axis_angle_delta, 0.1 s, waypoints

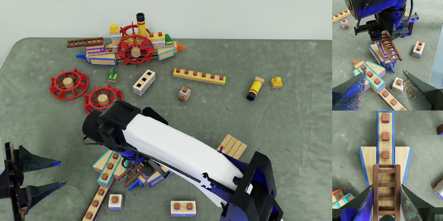R 292 34 98, 23 -24 -95, -71 -71 1, 31. L 205 211 207, 38 -78 -49, -90 -44 0, 45. Camera 5 -8 708, 58 0 -81, 1 -100 0

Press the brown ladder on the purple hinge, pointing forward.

right position: -0.1 0.0 -0.2; rotation: 0.80 -0.58 0.15 0.2; gripper: 0.0
left position: 0.0 0.0 0.0; rotation: 0.09 -0.99 -0.10 0.1; gripper: 4.6
